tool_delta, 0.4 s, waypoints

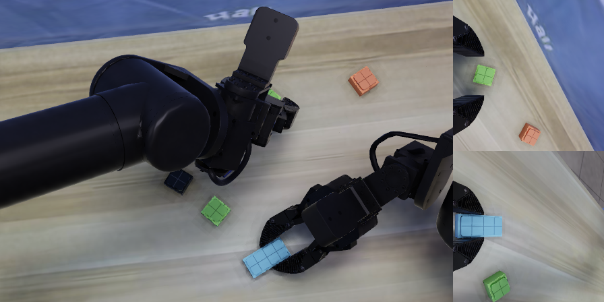R 71 951 35, -60 71 -37, -52 0 85, 30. L 51 895 245, 22 90 38, 91 -4 -42, 52. Camera 972, 0 98 19, 100 0 0

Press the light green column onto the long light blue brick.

R500500500501500499470 L507500511495502518501
